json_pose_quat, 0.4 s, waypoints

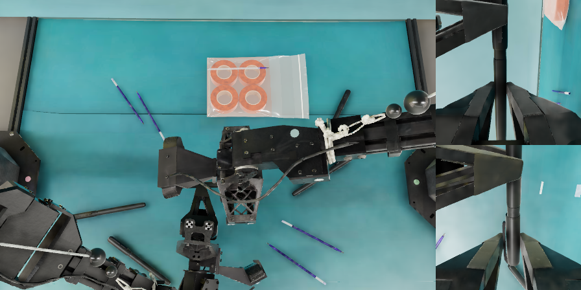R -22 -24 108, 1 2 -100, 100 5 1, 12. L -31 33 103, 99 -10 1, 1 3 -100, 9. Camera -167 7 801, 30 0 -95, 1 -100 0
{"right": {"position": [-0.022, -0.024, 0.108], "rotation": [0.005, -0.690, -0.724, -0.010], "gripper": 0.012}, "left": {"position": [-0.031, 0.033, 0.103], "rotation": [0.485, -0.463, 0.530, -0.519], "gripper": 0.009}}

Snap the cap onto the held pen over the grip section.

{"right": {"position": [-0.022, -0.015, 0.108], "gripper": 0.000}, "left": {"rotation": [0.487, -0.463, 0.529, -0.518], "gripper": 0.000}}
